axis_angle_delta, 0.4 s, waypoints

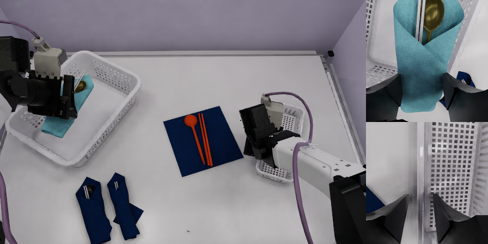R 363 -252 32, 54 -32 -78, -34 -93 14, 35. L 410 295 189, 52 -18 -84, -22 -97 8, 55. Camera 6 0 813, 50 -2 -87, -2 -100 1

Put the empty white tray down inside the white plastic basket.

right position: 0.0 0.0 0.0; rotation: -0.72 -0.57 -0.40 0.1; gripper: 3.6
left position: -18.7 4.9 0.7; rotation: -0.04 0.22 0.97 25.9; gripper: 1.5
